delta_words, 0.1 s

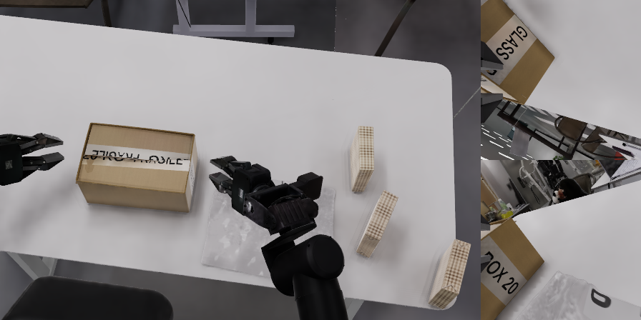R -42 1085 555, -62 44 65, -8 78 -62, 26. L -368 1085 599, 77 44 46, 8 -79 61, 26. Camera 1201, 0 88 47, 100 0 0

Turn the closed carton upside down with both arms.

R left 4 down 14 away 2 ccw 1 open 1 L right 2 down 14 near 2 tipaway 0 open 1
